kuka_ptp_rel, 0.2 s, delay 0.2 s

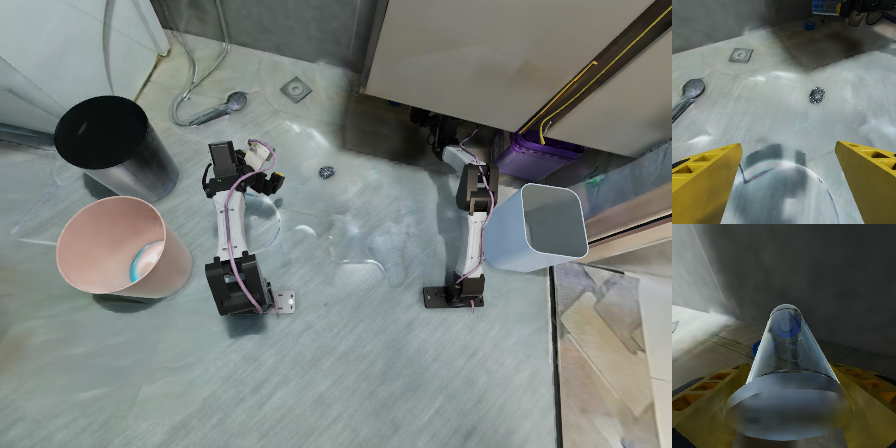R joints 1 149 111 25 -10 -2, 706 -277 97, 96 18 -22, 18 -98 0, 74. L joints 12 80 62 -33 34 35, 369 293 197, 63 -44 -64, -58 -81 0, 93. Camera -119 185 1045, 34 -10 -93, -4 -99 10

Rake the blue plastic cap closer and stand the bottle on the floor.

R: PTP_REL {A1 0.04, A2 -0.04, A3 -0.06, A4 -0.02, A5 0.18, A6 -0.37}
R: GRIP(50.4)
L: GRIP(94.2)
